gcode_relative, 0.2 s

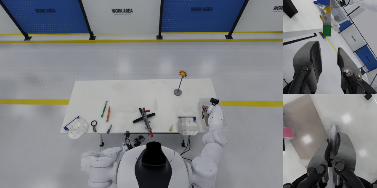R 567 -570 20, 43 -22 -87, -45 -90 0, 11. L 313 50 37, 51 -85 13, -56 -21 80, 23. Camera -94 26 1335, 55 3 -84, 2 -100 -3

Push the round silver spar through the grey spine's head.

T1 G91 G1 X-0.8 Y1.0 Z6.5 A0.0 B-0.2 C0.1 S0.0
T2 G91 G1 X0.0 Y0.0 Z0.0 A0.0 B0.0 C0.0 S23.7
